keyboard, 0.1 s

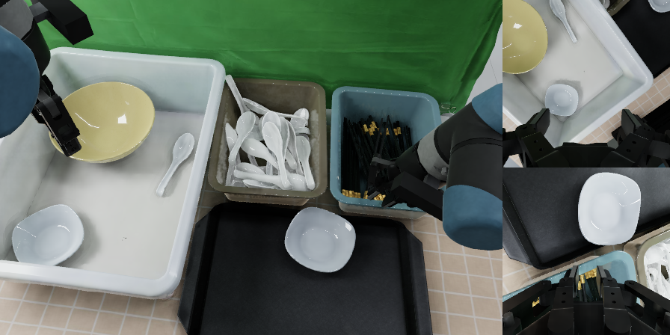R 231 667 406, -27 95 17, -87 -32 37, 23. L -254 440 370, 2 100 -1, 67 -1 -74, 85. Camera 792, 0 82 57, 100 0 0

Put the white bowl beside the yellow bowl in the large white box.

R> a2 f13 s10 i1 j3
